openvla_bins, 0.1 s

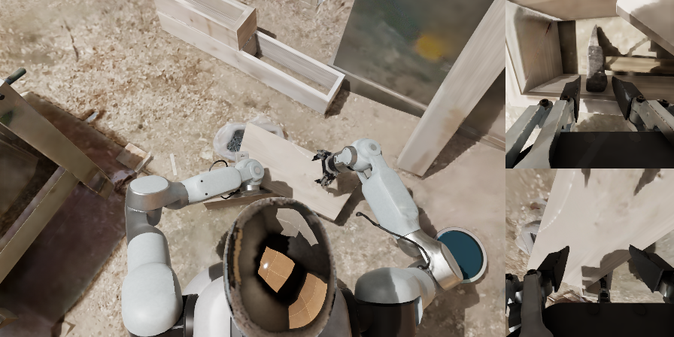R 219 7 1404, -33 15 93, 9 99 -13, 71. L -80 90 1515, -23 26 94, 97 -4 25, 37. Camera 1552, 1 -34 -94

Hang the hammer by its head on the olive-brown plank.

128 128 128 128 128 128 194 128 128 130 128 128 128 102
